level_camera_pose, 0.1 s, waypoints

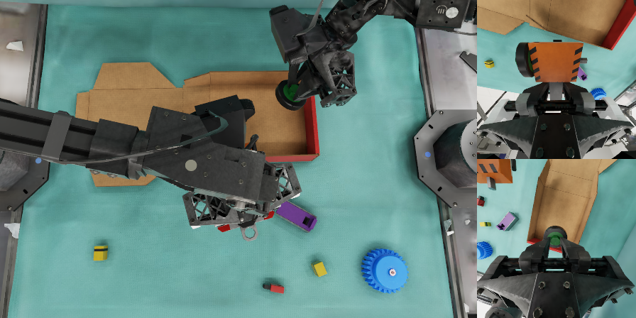R 116 540 247, -35 92 -20, -30 9 95, 22. L 16 516 43, 0 100 -2, 96 1 29, 28. Camera 680, 2 98 21, 100 -2 0
R529635312465592480470509595022 L504629261500600498596501529028

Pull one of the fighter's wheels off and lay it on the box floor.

R527639318495600498495501600000 L504629261501600498596500529000
